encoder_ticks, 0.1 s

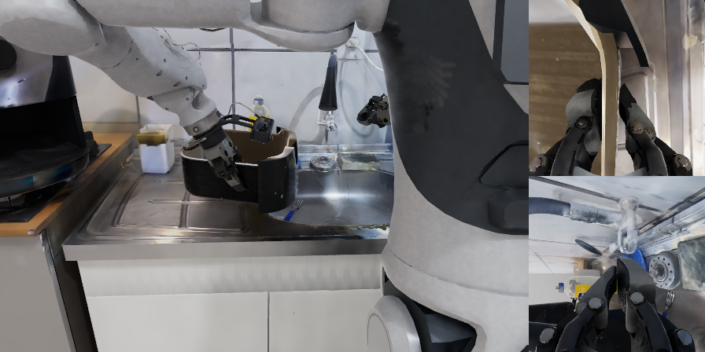R joints -61 -86 71 -86 -16 22 29, 591 -8 157, 76 57 -29, -2 -43 -90, 0. L joints 150 -6 -130 -114 85 -53 10, 269 334 87, 7 -46 -89, -97 17 -16, 4. Camera -481 315 431, 92 -4 -40, -4 -100 0
1354,1069,2851,1075,1864,2294,2373,0,3758,1984,564,752,3015,1450,2158,4

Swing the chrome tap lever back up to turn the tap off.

1354,1069,2851,1075,1864,2294,2373,0,3760,2013,582,696,2901,1495,2037,0
